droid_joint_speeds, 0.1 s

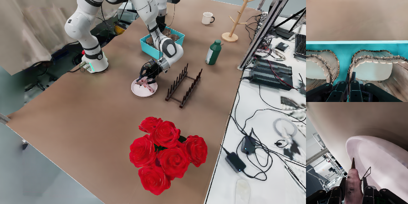R joints 20 41 0 -112 -36 91 -74, 404 -551 56, -45 -80 -40, 65 1 -76, 33. L joints -31 32 -36 -111 26 134 115, 277 -19 89, 0 2 -100, 27 96 2, 4. Camera 826 -1098 776, -30 50 -81, 87 49 -2

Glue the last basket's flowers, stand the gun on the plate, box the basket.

[0.00, 0.00, 0.00, 0.01, 0.01, -0.01, 0.00, 1.00, 0.00, 0.00, 0.00, 0.00, 0.00, 0.00, 0.00, 1.00]
